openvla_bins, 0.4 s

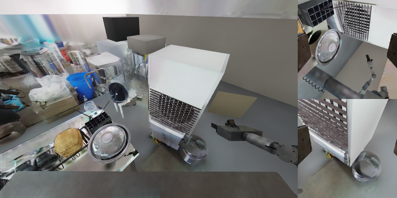R 433 160 609, -1 -4 100, 100 0 1, 78. L -704 8 527, 80 15 58, 39 -87 -30, 78. Base. Camera 785, 1 -75 -66

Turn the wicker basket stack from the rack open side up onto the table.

128 145 143 128 128 128 255 128 145 143 128 128 128 255 128 128 128
